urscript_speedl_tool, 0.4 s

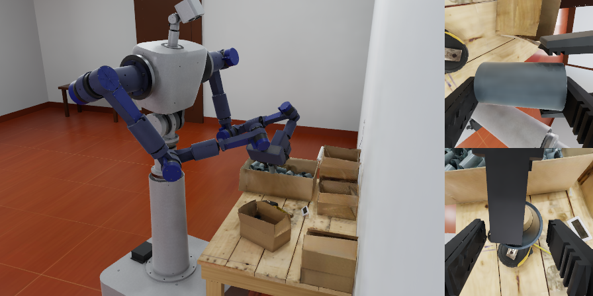R 213 670 1608, 29 77 56, 88 1 -47, 40. L 222 683 1633, -43 61 -67, -32 -80 -52, 51. Base. Head 17 63. Camera 893, 0 34 94, 100 0 0

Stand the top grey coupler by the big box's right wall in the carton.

speedl(in_tool([0.002, -0.003, 0.007, 0.00, 0.00, 0.00]), a=5) # right
rq_move(182) # right
speedl(in_tool([0.003, 0.000, -0.001, -0.01, 0.01, -0.02]), a=5) # left
rq_move(117) # left
set_base([0.000, 0.000, 0.000])
set_head([0.00, 0.00])
